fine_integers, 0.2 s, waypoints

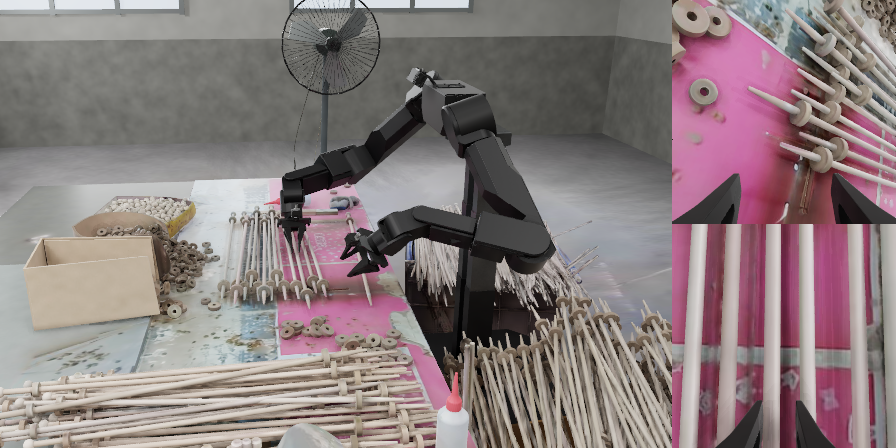R 447 -50 38, -2 55 -84, 100 5 1, 18. L 327 316 136, 69 -29 -67, 26 -76 59, 49. Camera 508 1850 811, -9 -93 -34, -100 10 0
44698,-4977,3769,-18419,-19395,-5590,1774,32686,31556,13625,23991,6465,8788,4922

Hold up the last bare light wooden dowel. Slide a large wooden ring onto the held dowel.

44698,-4977,3769,-18419,-19395,-5590,2417,32677,31539,13599,23982,6486,8779,4886
